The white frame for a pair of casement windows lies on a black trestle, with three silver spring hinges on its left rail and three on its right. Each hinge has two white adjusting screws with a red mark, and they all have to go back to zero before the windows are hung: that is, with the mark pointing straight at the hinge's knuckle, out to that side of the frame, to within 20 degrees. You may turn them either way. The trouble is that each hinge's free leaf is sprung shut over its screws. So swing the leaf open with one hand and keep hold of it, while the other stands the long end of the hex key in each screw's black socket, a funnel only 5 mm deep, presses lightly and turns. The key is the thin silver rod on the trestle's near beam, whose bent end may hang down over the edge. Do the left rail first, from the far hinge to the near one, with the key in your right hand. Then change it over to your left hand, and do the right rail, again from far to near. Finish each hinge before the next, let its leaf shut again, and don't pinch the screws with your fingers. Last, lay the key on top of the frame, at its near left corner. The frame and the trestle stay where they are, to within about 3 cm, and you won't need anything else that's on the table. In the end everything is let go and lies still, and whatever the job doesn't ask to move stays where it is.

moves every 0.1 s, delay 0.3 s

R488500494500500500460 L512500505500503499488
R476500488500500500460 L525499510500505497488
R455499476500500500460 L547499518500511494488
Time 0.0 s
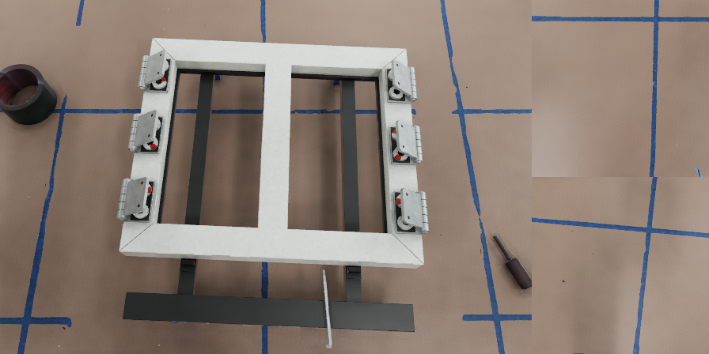C569 R698648325496600501599504510088 L291644306498600495600502502087

R439499467 L565498526500515491490
R424499459500501499460 L580498531501520488500
R414498454500501499471 L590497535502524486500
R408498451500501499486 L596497536503527484500
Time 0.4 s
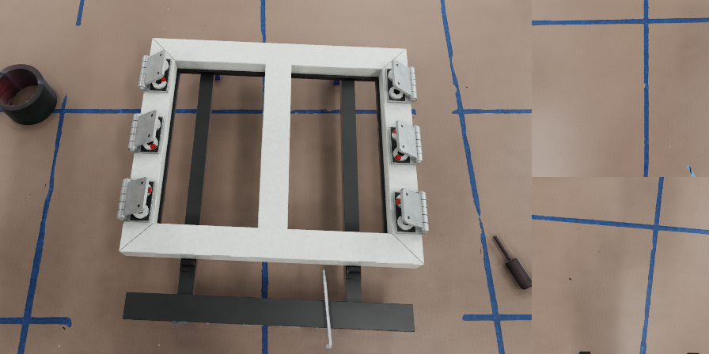C569 R695648324496600501599504510079 L294644307499600495600501499076

R404497449500501499487 L599497537504530483500
R403497448500501500493 L599497537505532482500
R402497447 L599497537506533481500
R402497447500502500500 L598497537508533481500
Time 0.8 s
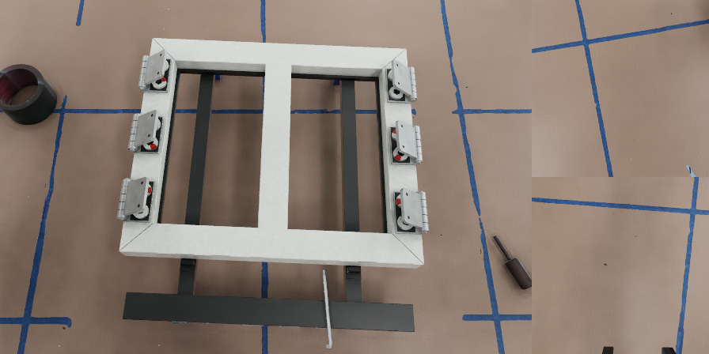C569 R674648313497600501600503509040 L316644316510599496597489480075

R401497447 L597497537509534480500
R401497447 L597497536510534480500
R401497447500502499500 L597497536512534480500
R402497447 L596497535513534480500
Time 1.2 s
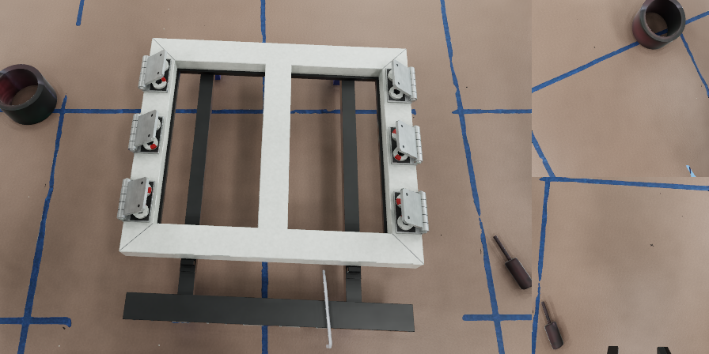C569 R653648302497600501600503509035 L337643324522597496588478457075

R402497447 L596497535514533480500
R402498447500502499500 L596497535516532480500
R401498447 L596497535517531480500
R401499448 L597497534518530480500
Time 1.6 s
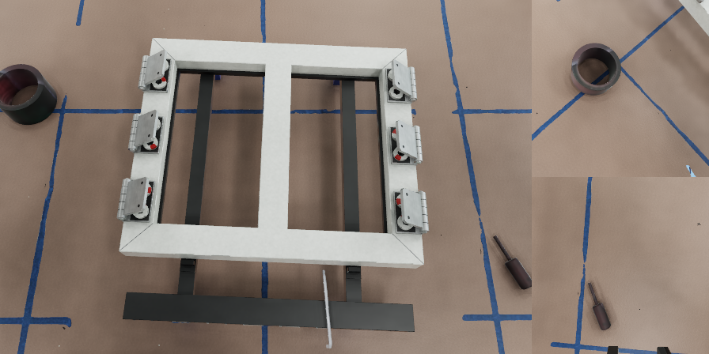C569 R629647289498600501600502507035 L360643333537593496568470433075

R400501449500502500500 L597497534518529480500
R400503451 L598497534519528481500
R399506453 L598497535519527481500
R398510457500501500500 L599498535519524482500
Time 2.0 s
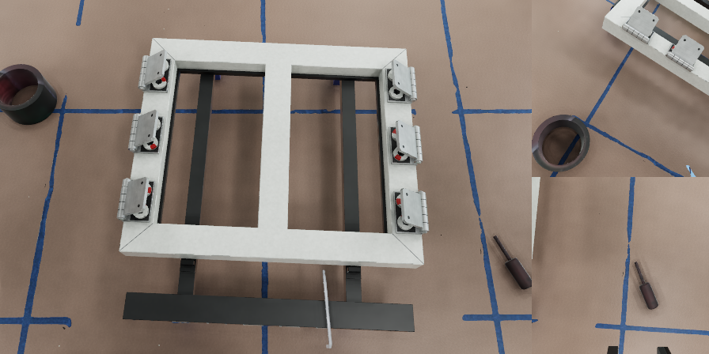C569 R606647277499600501600501506035 L383642343551586497542472414075

R397514460 L600499535519523483500
R397521465499501499500 L602504534518520484500
R397526469 L604509532517518486500
R401529474 L598521524513513490500
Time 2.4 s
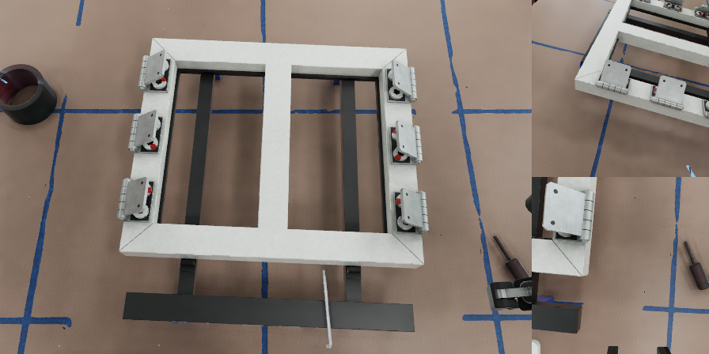C569 R578649265499600501600501505035 L409641353565576496514483402075

R406530478 L592531517509508493500
R422525483 L575534509505504496500
R436521486 L560534504503502498500
R457514491 L540525501
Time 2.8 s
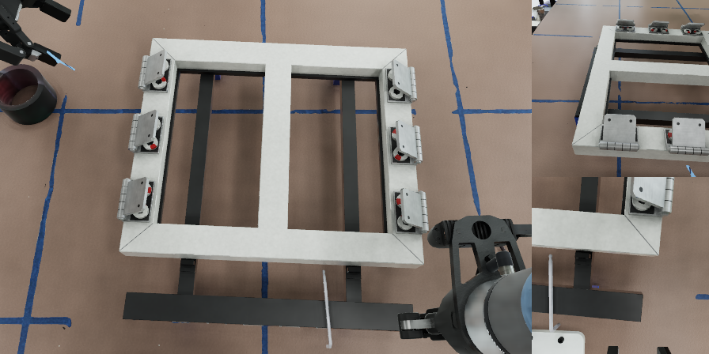C569 R554655257500600500600500504035 L433644360572569496498496400075

R474509494 L524517500
R486505497 L513509499
R493503498 L507505499
R497501499 L504502499
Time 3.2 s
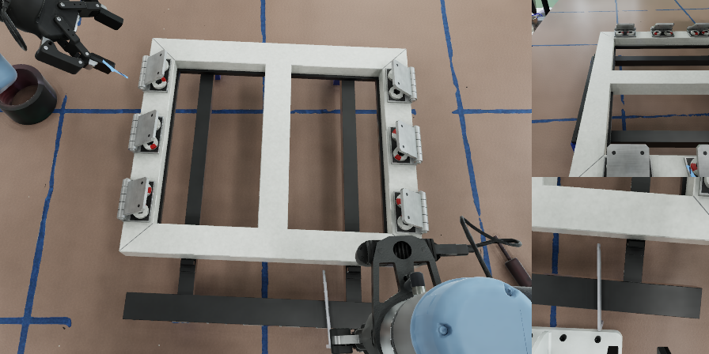C569 R539660254500600500600500504035 L447651362574567497496500400075

L503501500
hold
hold
hold
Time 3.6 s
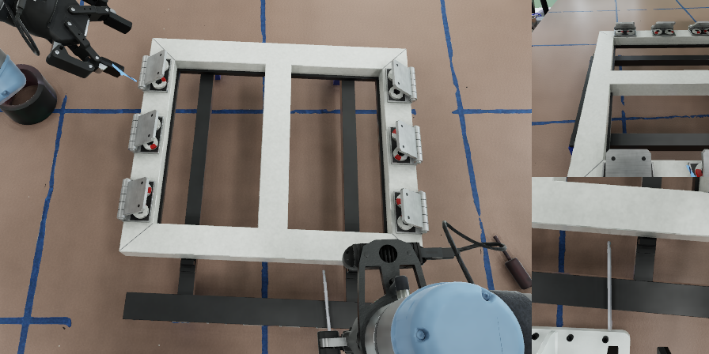C569 R535661253500600500600500504035 L450653362574567497496500400075

hold
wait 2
R495507501500500500489 L503504500
R489513501501500500489 L508508500
R481524502501500500489 L515514500
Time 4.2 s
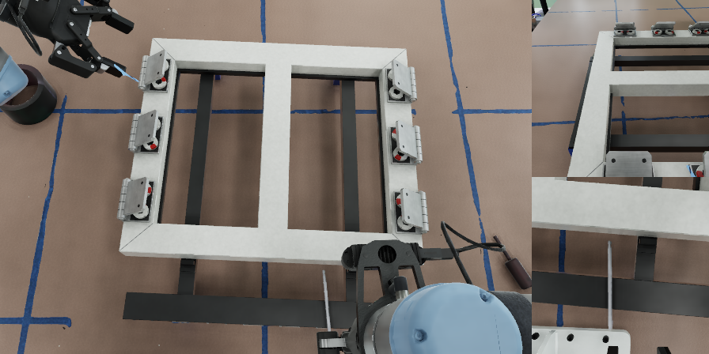C569 R535661253500600500600500504035 L451653362574567497495500400075

R475533502 L521520500
R477542502500499501495 L526523500
R480548501 L529526500
R487545501 L526523500
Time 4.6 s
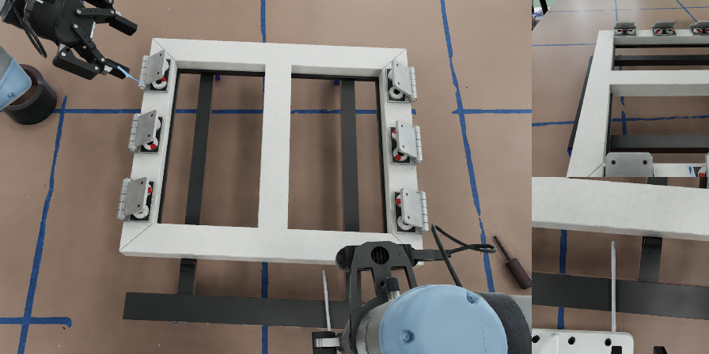C569 R533664253500600500600500504027 L453655362574567497495500400075

R492540500 L522520499499499500500
R496528500 L515514499
R499518500 L510509499
R499510500 L505505500
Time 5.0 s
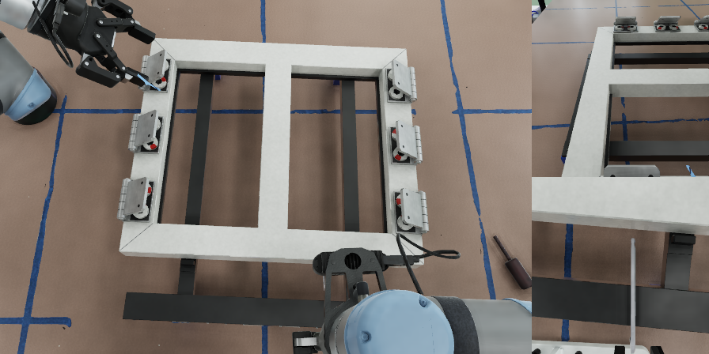C569 R528674254500600500600500504024 L459660362574567497495500400075

R500506500 L503503500
R500503500
hold
hold
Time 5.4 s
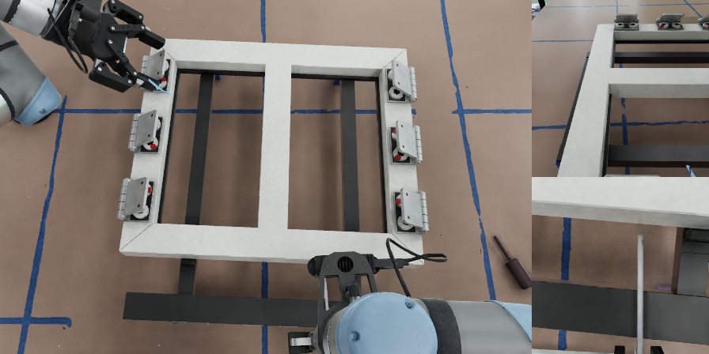C569 R528680254499600500600501505024 L462663362574567497496499400075

hold
R500498500
R500498500
hold
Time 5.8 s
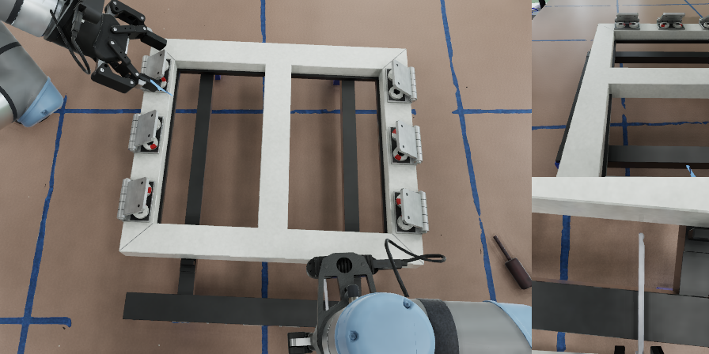C569 R528681254499600500600501505024 L462663362574567497496499400075

hold
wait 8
R500500500500500500476
R500500500500500500476
R500500500500500500476
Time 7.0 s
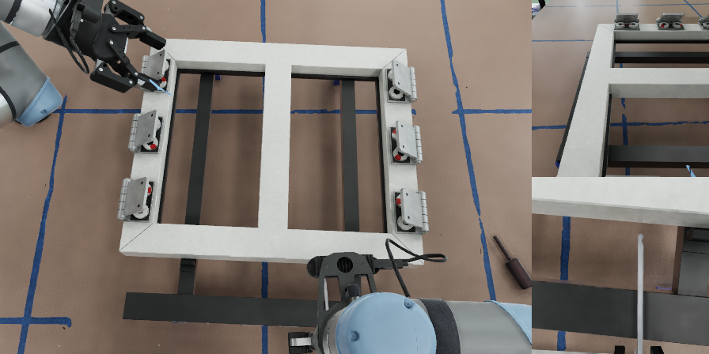C569 R528680254500600500600500505024 L462663362574567497496499400075

hold
R500500500500500500485
hold
hold
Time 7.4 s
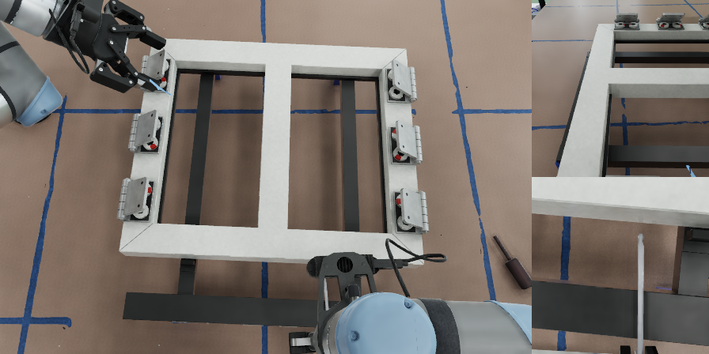C569 R528680254499600500600501505015 L462663362574567497496499400075

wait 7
R504493498500497499496
R508485496500495499496
R520482495500484500496
R531482495500474500496
R541487495500463500496
R546491495500456500496
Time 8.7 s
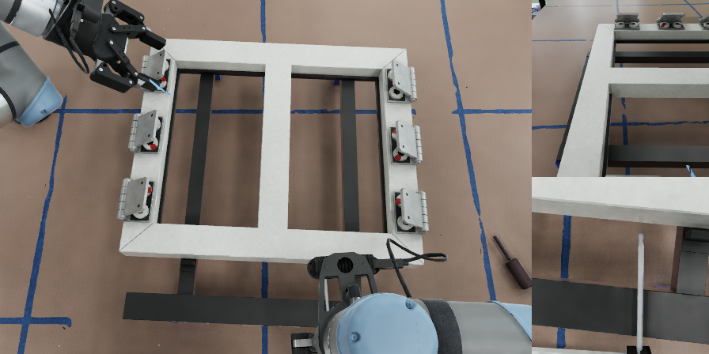C569 R528679253500600500600500507005 L462663362574567497496499400075

R549494495500451500496
R549495495500448500496
R549497497500446500496
R550497498500445500496
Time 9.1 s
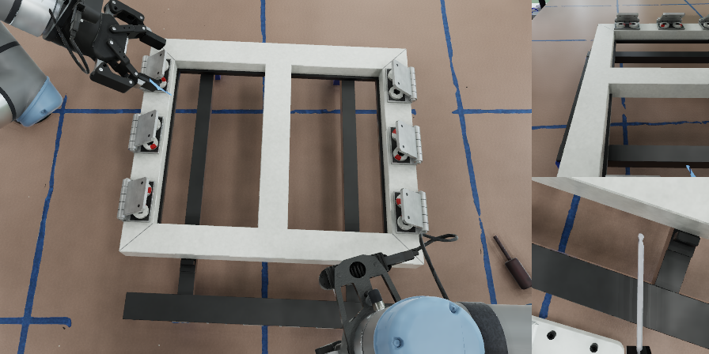C569 R535676252500600500596500528005 L462663362574567497496499400075

R550498502500445500496
R550499505500445500496
R549500511500447500496
R548501515500448500496
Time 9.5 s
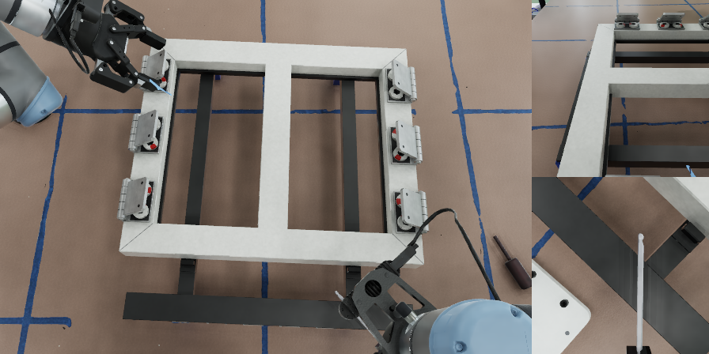C569 R548675251500600500571500570005 L462663362574567497496499400075

R537505524500454500496
R526509532500460500496
R515514530500472500496
R508519526500482500496
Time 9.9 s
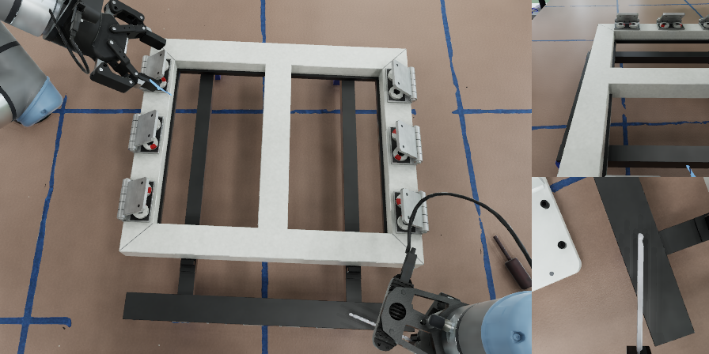C569 R559675253500600500538500592005 L462663362574567497496499400075

R504516517500490500496
R501512511500495500496
R500507506
R500504503
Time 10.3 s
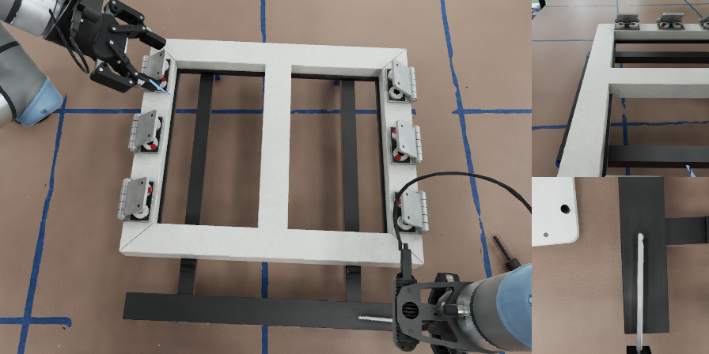C569 R565677259500600500509500600005 L462663362574567497496499400075

R500502502
hold
hold
hold
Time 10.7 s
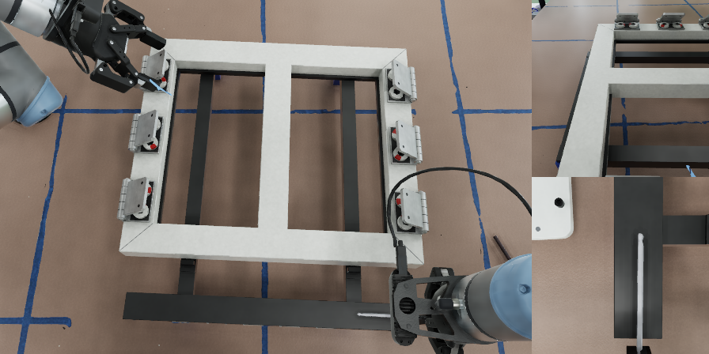C569 R565680262500600500504500600005 L462663362574567497496499400075

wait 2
R501500500500500500522
R501500500500500500522
R501500500500500500522
R501500500500500500522
R501500500500500500515
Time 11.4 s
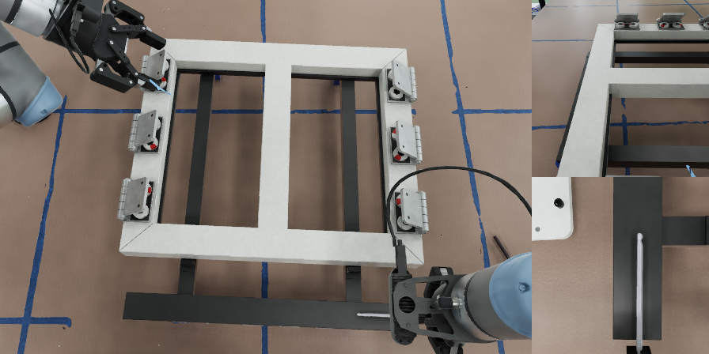C569 R565680262500600500504500600005 L462663362574567497496499400075

hold
hold
hold
hold
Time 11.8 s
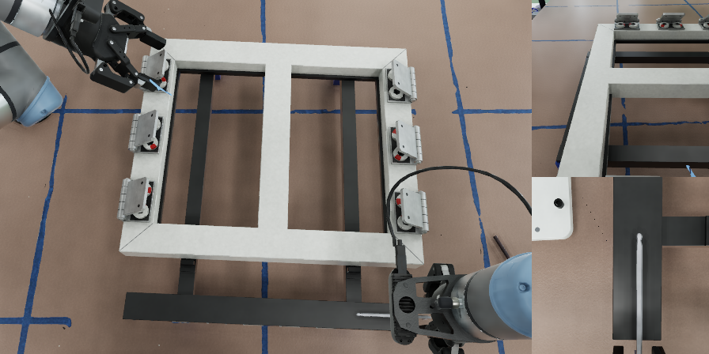C569 R565680262500600500504500600027 L462663362574567497496499400075

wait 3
R499499500500500506500
R498499500501500511500
R498498500501500521500
R498498500502501529500
R498499500502501537500
R499498500502501542500
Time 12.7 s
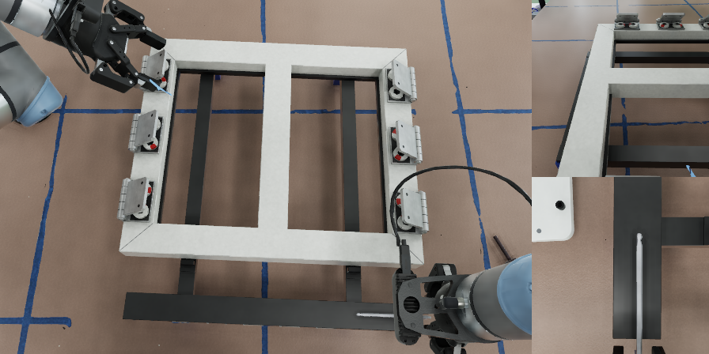C569 R565680262496600500504500600027 L462663362574567497496499400075

R499498500502500545500
R500498500502500547500
R500498499502500549500
R500498499502500551500
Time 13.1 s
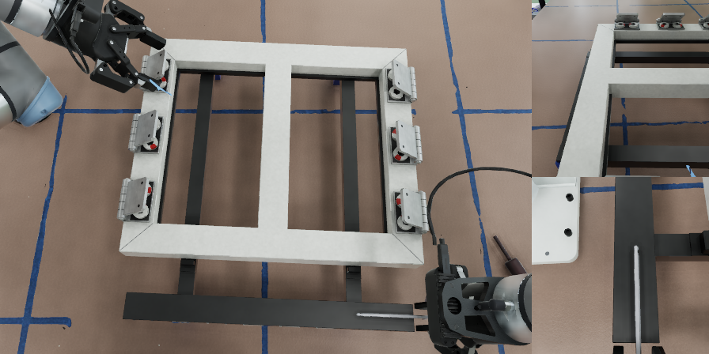C569 R563680262468595502504500600027 L462663362574567497496499400075

R499499499502500549500
R498499499502500548500
R497499499502500541500
R497499499501500533500
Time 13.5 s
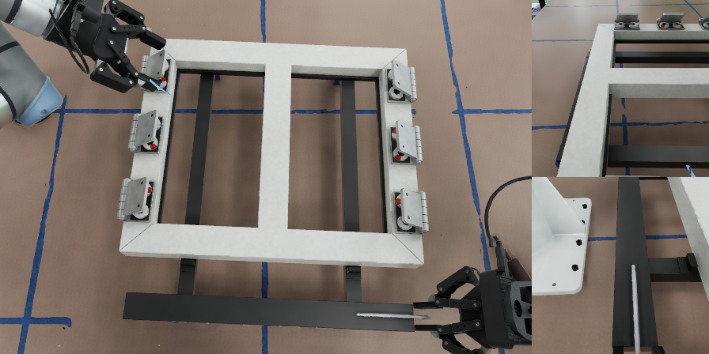C569 R562680262438578503505500600027 L462663362574567497496499400075

R498499499501500522500
R499499499500500514500
R499500499500500507500
R499500499500500504500
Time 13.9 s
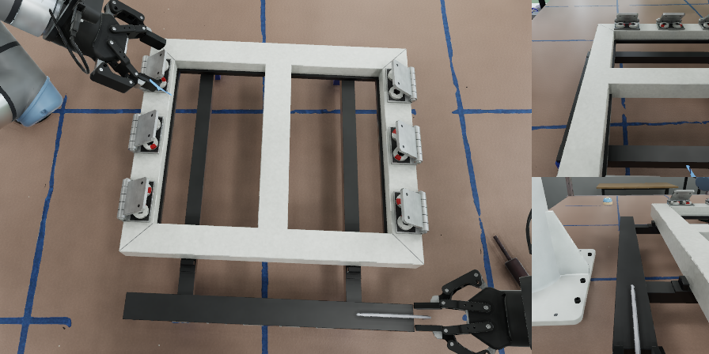C569 R561680262412547504505500600027 L462663362574567497496499400075

hold
hold
hold
hold
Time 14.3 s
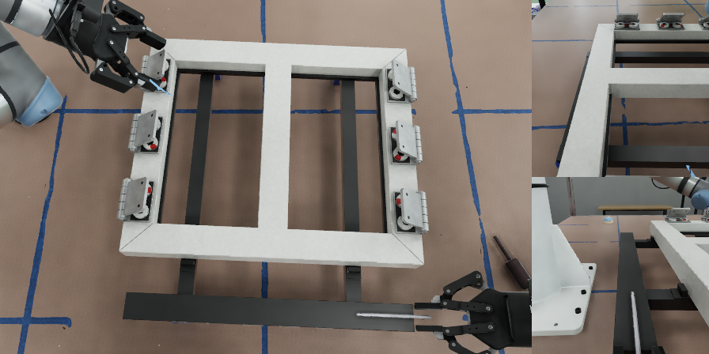C569 R561680262408540504505500600027 L462663362574567497496499400075

hold
hold
hold
R500500500500500499474
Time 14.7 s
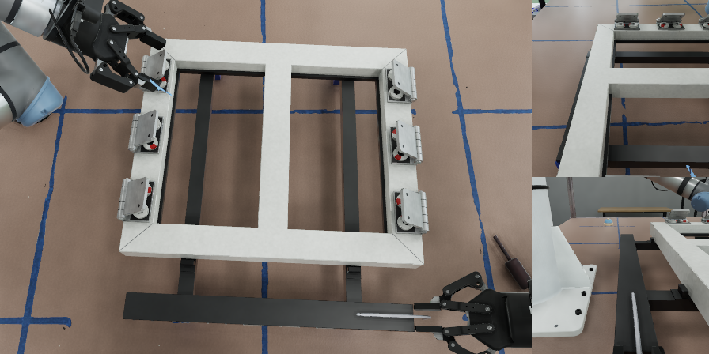C569 R561680262408539504505500600027 L462663362574567497496499400075

R500500500500500499474
R500500500500500500474
hold
R501500501500500500483
R501500501500500500495
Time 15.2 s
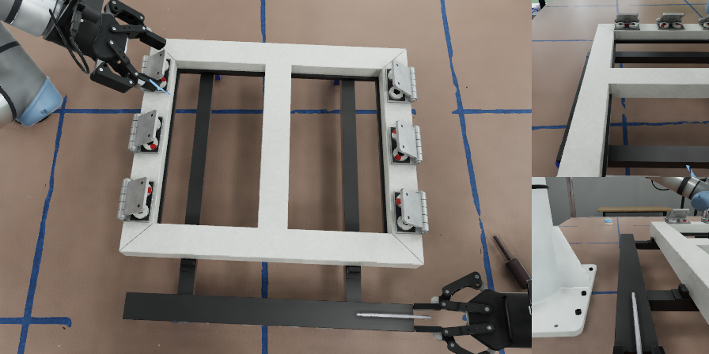C569 R561680262408539504505500600022 L462663362574567497496499400075

R500500501500500500495
R500500501500500500495
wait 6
R500486499
R500471499
R501446499502499498495
R502427500505498496495
R500411502511495492495
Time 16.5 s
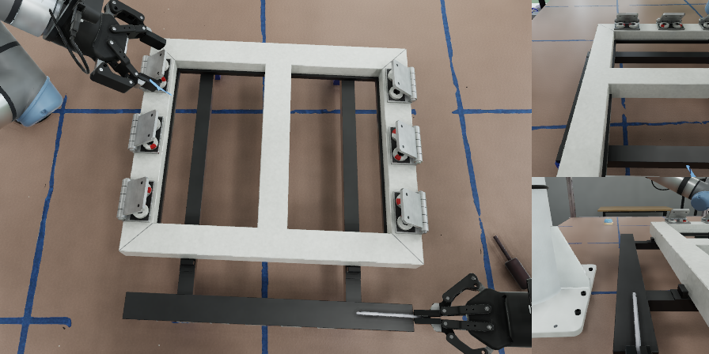C569 R561679262408539504505500600006 L462663362574567497496499400075

R499401504517492488495
R490402515523489485495
R481406526526486482495
R469421542529483480495
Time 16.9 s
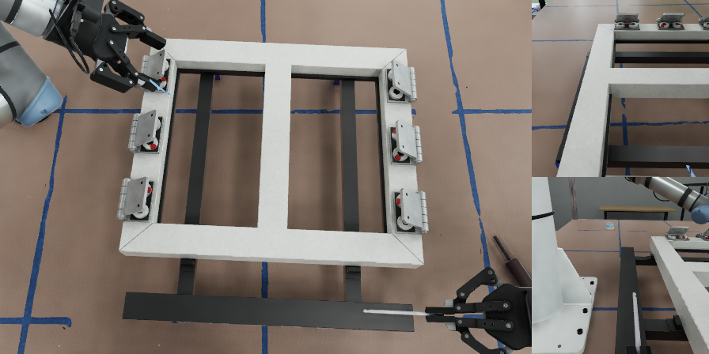C569 R561664262409542504503496600006 L462663362574567497496499400075

R460435555530481478495
R453453565530479477495
R448466572530477476495
R446478576529474476495
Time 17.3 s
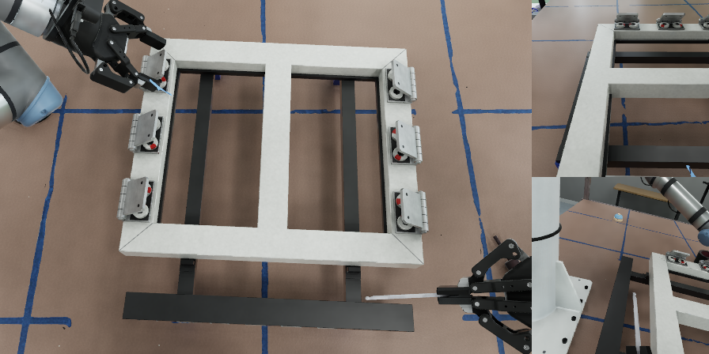C569 R556642268415553505490475596006 L462663362574567497496499400075

R444486578529473475495
R444492579528471475495
R443496579527469475495
R443498579525468475495
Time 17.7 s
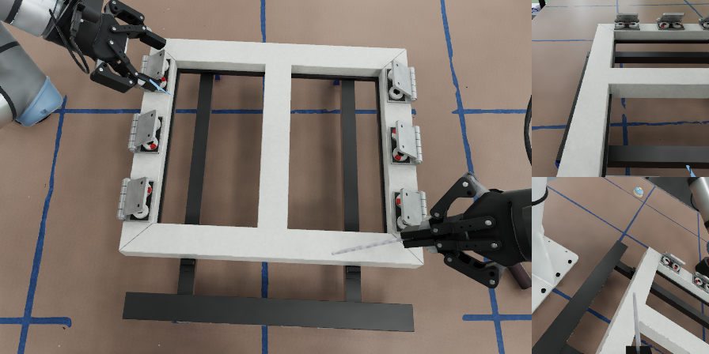C569 R544633285427568506466456583006 L462663362574567497496499400075

R442499580523467475495
R442500580521466475495
R441500580519465475495
R440500581517465475495
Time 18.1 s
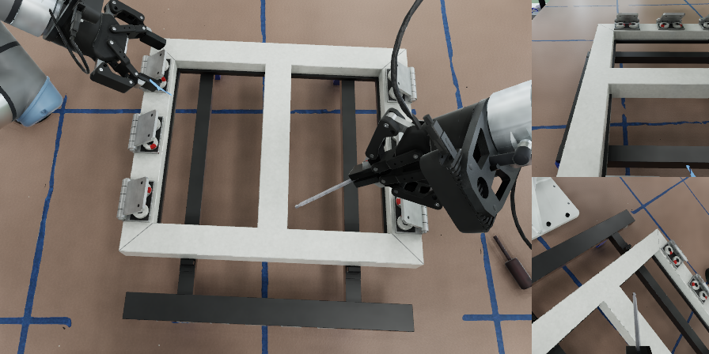C569 R530633304441580506438450560006 L462663362574567497496499400075

R440499581515465476495
R439499582513466477495
R438499583512467478495
R437499585510469480495
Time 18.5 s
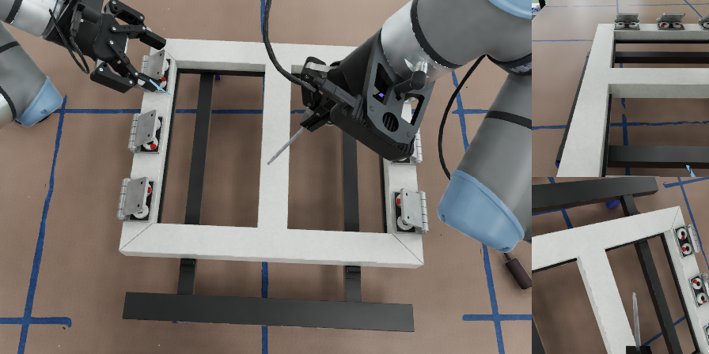C569 R517633321455589506417456535006 L462663362574567497496499400075

R435499587508471481495
R437499585505479486495
R438499582503486491495
R448499569501492495495
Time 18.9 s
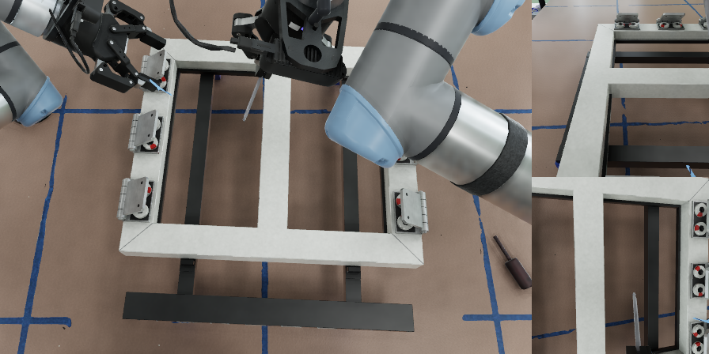C569 R503634341471596506404471505006 L462663362574567497496499400075

R457499557501496498495
R471499538
R482499524
R490499513
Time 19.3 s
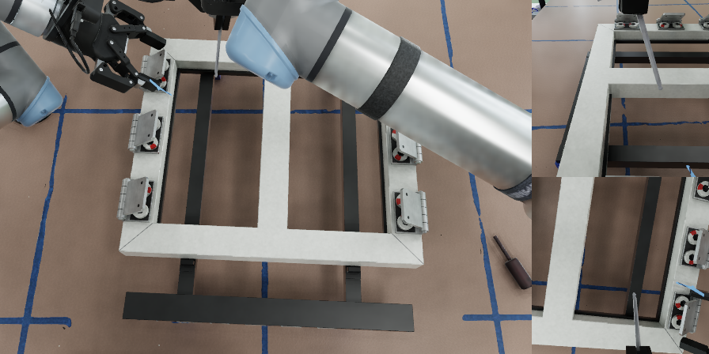C569 R486634363481598506402482488006 L462663362574567497496499400075

R495499506
R498499503
R499499501
hold
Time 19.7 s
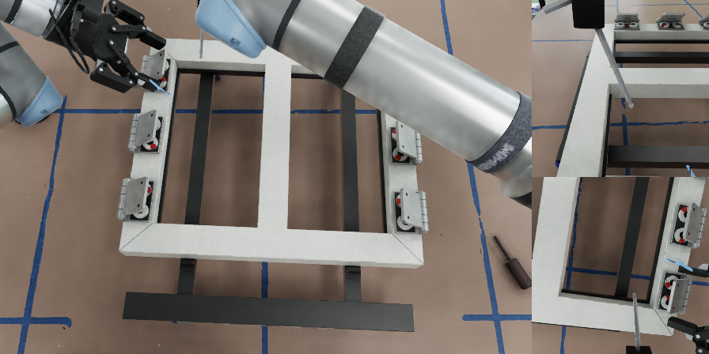C569 R481634370482598506402483486006 L462663362574567497496499400075

hold
hold
L500499500501500500460
L499499501501500499460
L499499501501500499460
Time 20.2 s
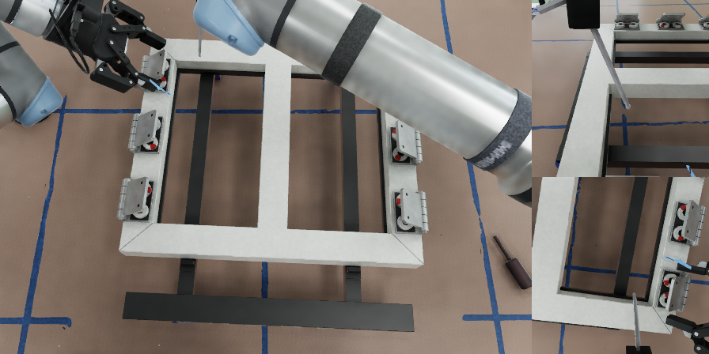C569 R480634371482598506403483486006 L462663362574567497496499400075

hold
L496497500500500500460
L492495500500500500460
R493502498501497500495 L486491500500500500460
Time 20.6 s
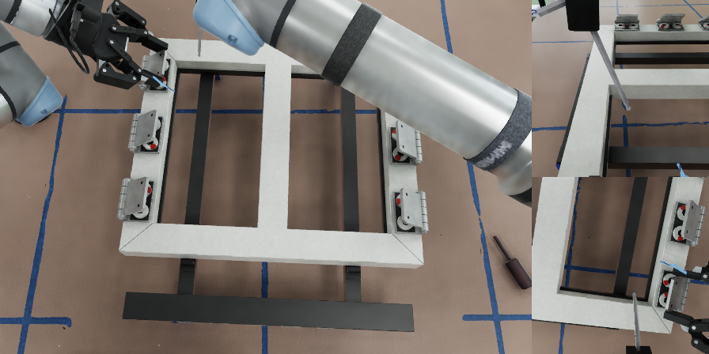C569 R480634371481598506403482486006 L462663362574567497496500400057

R486504495503494500495 L480488501500500500460
R474507491505488500495 L475489502
R463508486507483500495 L471491502
R456510484508480500495 L472495502
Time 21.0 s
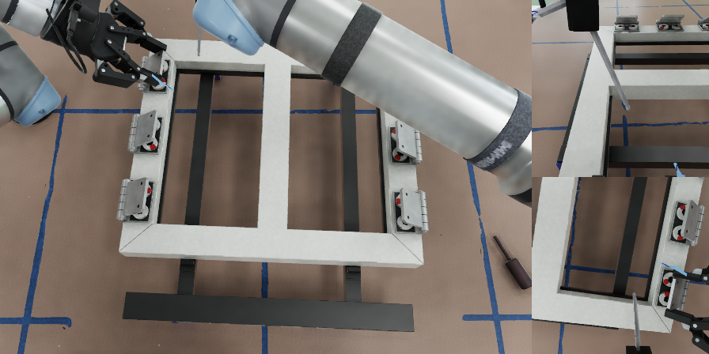C569 R480634371481598506403482486006 L462662362574567497496500400054

R452512483509479501495 L475498502
R453517483510478501495 L481500502
R454521484510477501495 L487501501
R463522487509480500495 L491502501
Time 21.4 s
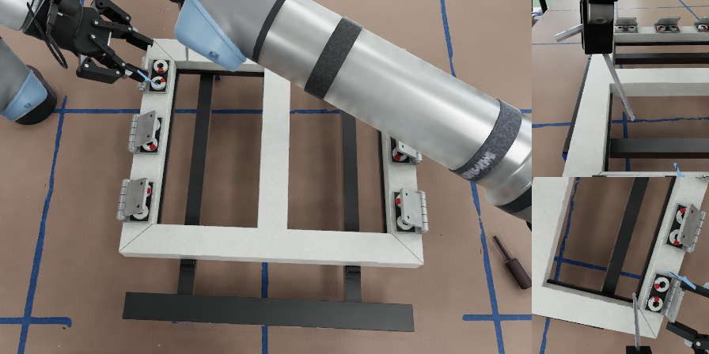C569 R473636368481598509405484473006 L456659362575566497496501400054

R470522490507483500495 L493502501
R480516493505488500495 L495502501
R487511495503493500495 L495502501
R492506497502496500495 L495502501
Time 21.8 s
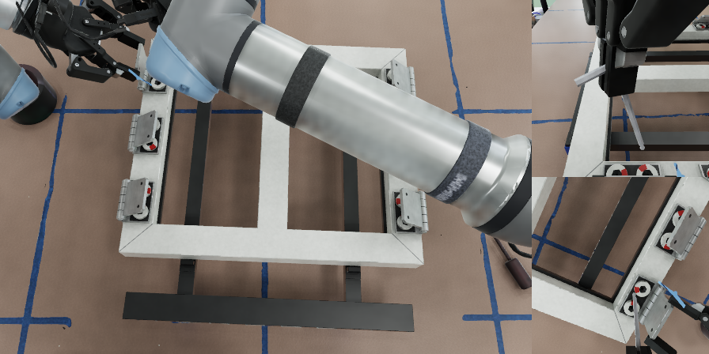C569 R463640365478597513412486455006 L453659362575566497496501400054

R495503498 L495502501
R496501498 L496502501
R497500499 L496502501
R497500499 L496502501
